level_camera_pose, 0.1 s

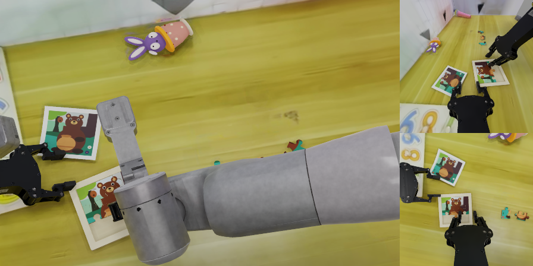R -90 856 275, -16 91 38, 92 0 38, 36. L -214 867 321, 76 57 32, 38 1 -93, 46. Camera 886, 0 91 41, 100 0 0
R478714319484591538592500538036 L447717330576557532538501407046

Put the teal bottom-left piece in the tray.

R487712322485591540594500534036 L447717330576557532538501407045
